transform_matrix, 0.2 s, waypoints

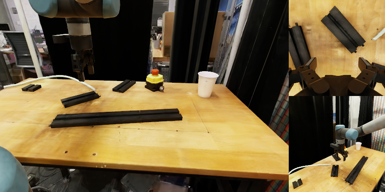R 481 142 125, 0 0 -100, 99 14 0, 85. Camera -49 -211 325, 88 19 -44, 21 -98 1
matrix: -0.136 0.991 -0.003 0.481 0.991 0.136 0.000 0.142 0.000 -0.003 -1.000 0.125; gripper: 0.085

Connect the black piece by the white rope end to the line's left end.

matrix: -0.394 0.919 -0.003 0.485 0.919 0.394 0.000 0.166 0.001 -0.003 -1.000 0.098
